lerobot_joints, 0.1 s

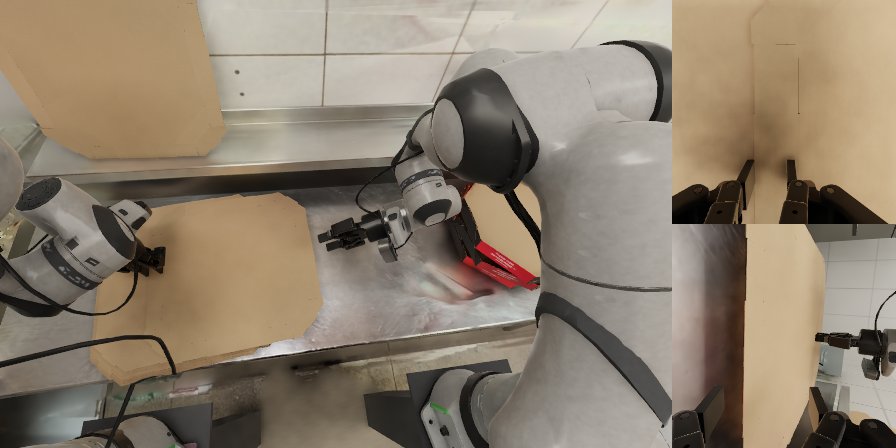R joints 13 47 -12 -126 88 102 96, 410 -77 82, -9 93 -36, -6 35 93, 71. L joints 5 28 -2 -149 -33 176 31, 393 364 54, 0 -6 -100, 9 -99 6, 30. Camera 71 -8 833, 46 -12 -88, -13 -99 7
{"right_j1.pos": 13.4, "right_j2.pos": 46.8, "right_j3.pos": -11.6, "right_j4.pos": -126.0, "right_j5.pos": 88.2, "right_j6.pos": 102.3, "right_j7.pos": 95.7, "right_grip.pos": 80, "left_j1.pos": 5.3, "left_j2.pos": 27.8, "left_j3.pos": -2.2, "left_j4.pos": -149.1, "left_j5.pos": -33.4, "left_j6.pos": 176.0, "left_j7.pos": 30.7, "left_grip.pos": 34}

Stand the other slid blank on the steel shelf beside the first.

{"right_j1.pos": 13.8, "right_j2.pos": 49.5, "right_j3.pos": -11.3, "right_j4.pos": -123.5, "right_j5.pos": 88.6, "right_j6.pos": 103.5, "right_j7.pos": 97.1, "right_grip.pos": 79, "left_j1.pos": 5.1, "left_j2.pos": 27.3, "left_j3.pos": -3.4, "left_j4.pos": -150.5, "left_j5.pos": -34.8, "left_j6.pos": 177.1, "left_j7.pos": 29.9, "left_grip.pos": 34}
